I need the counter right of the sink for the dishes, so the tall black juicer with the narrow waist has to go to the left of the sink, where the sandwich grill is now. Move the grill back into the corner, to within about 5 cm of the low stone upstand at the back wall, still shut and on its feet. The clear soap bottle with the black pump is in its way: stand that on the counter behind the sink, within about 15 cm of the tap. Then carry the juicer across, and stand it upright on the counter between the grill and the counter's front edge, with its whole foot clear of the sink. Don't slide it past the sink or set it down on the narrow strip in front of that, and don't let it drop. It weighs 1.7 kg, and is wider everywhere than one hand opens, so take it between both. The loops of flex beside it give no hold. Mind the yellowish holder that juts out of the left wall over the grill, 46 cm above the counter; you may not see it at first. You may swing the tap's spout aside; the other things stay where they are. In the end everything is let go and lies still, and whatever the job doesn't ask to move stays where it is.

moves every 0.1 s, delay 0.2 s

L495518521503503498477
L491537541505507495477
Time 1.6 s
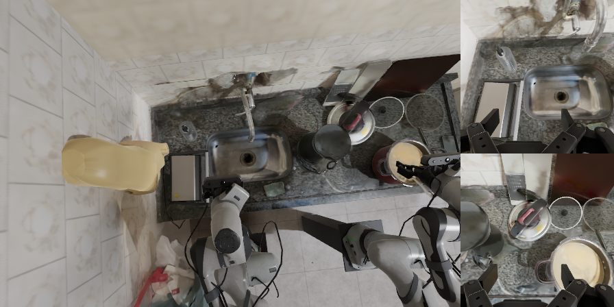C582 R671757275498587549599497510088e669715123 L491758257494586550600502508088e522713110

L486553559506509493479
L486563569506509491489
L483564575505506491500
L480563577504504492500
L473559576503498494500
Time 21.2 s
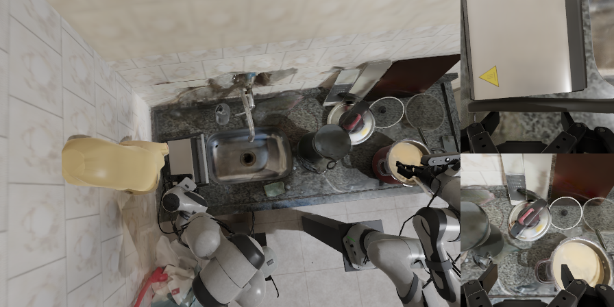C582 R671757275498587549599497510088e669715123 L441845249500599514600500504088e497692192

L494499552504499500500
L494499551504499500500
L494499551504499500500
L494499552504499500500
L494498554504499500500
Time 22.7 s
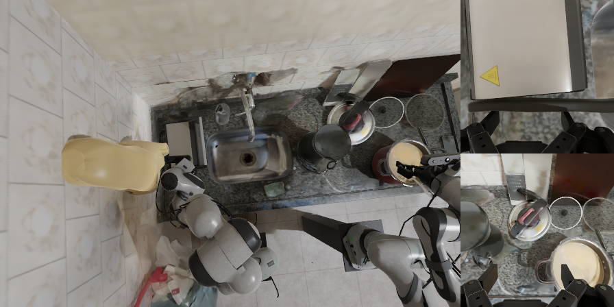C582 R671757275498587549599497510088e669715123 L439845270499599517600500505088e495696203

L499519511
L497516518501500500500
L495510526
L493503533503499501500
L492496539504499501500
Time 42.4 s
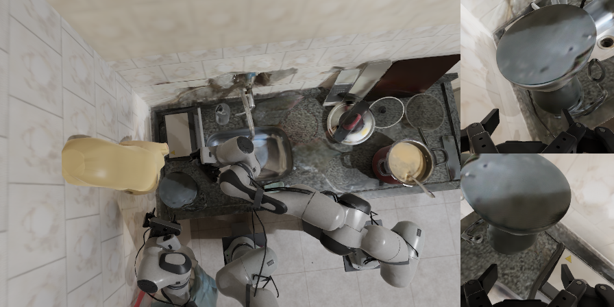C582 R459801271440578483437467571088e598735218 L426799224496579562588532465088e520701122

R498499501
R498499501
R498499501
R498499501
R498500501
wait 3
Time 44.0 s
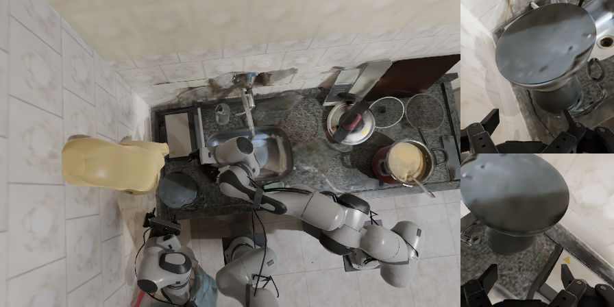C582 R458801271440578484438466571088e598736218 L426799224496579561588532465088e519701123

hold
hold
hold
hold
hold
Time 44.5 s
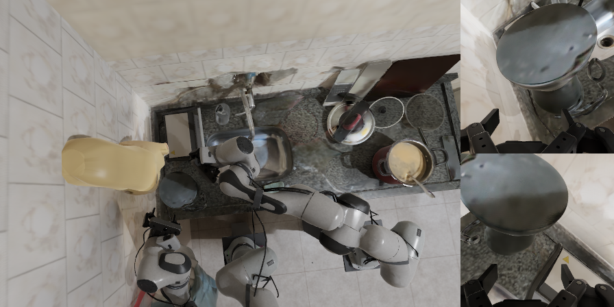C582 R458801271439578484438466571088e598736218 L426799224496579561588532465088e519701123

hold
hold
hold
hold
hold
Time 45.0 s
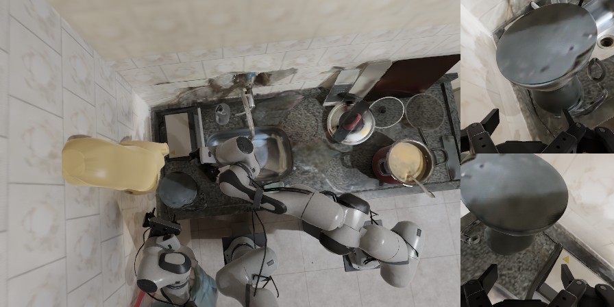C582 R458801271440578484438467571088e598736218 L426799224496579561588532465088e519701123

hold
hold
hold
hold
hold
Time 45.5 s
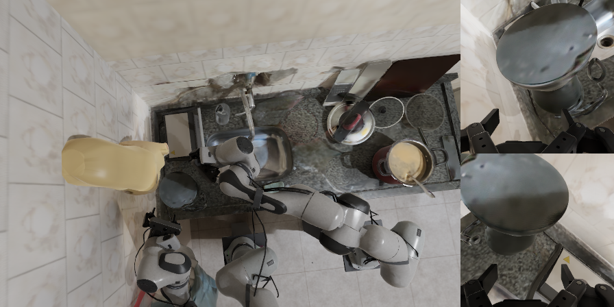C582 R458801271440578483438467571088e598736218 L426799224496579561588532465088e519701123

done
